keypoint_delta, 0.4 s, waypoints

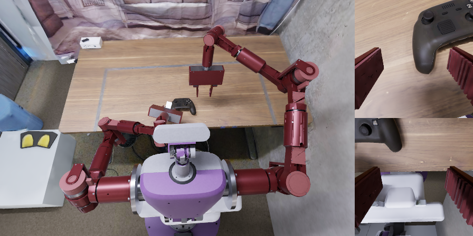R 128 861 588, 0 97 -25, 100 0 2, 60. L -59 948 546, 7 75 66, 96 11 -24, 60. Camera 1037, -1 89 46, 100 1 0

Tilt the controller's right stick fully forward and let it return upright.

R498503499496500500505500500 L475465496503499501495496503
